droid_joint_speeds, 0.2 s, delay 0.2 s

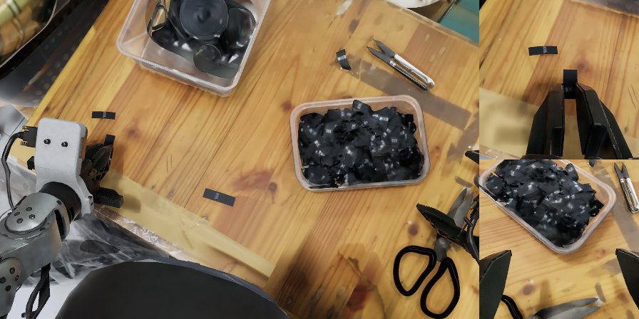R joints -21 -51 -5 6 13 20 73, 287 -210 92, 38 65 -66, 86 -51 -1, 82. L joints 11 28 15 -40 -52 55 16, 229 207 37, 74 -6 -67, 5 -99 14, 9. Camera 115 -4 723, 21 6 -98, 26 -97 0

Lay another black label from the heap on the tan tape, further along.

[0.00, 0.00, 0.00, 0.00, 0.00, 0.00, 0.00, 0.00, 0.16, 0.00, 0.15, -0.10, -0.02, 0.01, 0.04, 1.00]
